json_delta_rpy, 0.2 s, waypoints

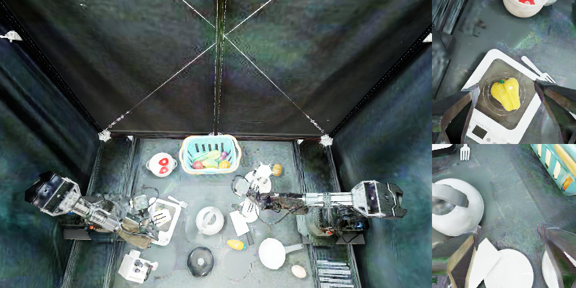R 80 -86 126, 25 63 -73, 91 -41 -4, 68. L 16 250 132, 58 16 -80, 36 -93 8, 68. Camera -170 9 1127, 45 -1 -89, 2 -100 2

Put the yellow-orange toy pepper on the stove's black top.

{"left": {"position": {"x": -2.9, "y": -1.7, "z": 7.0}, "rotation": {"roll": -0.7, "pitch": 0.5, "yaw": -0.7}, "grip": 1.00}}
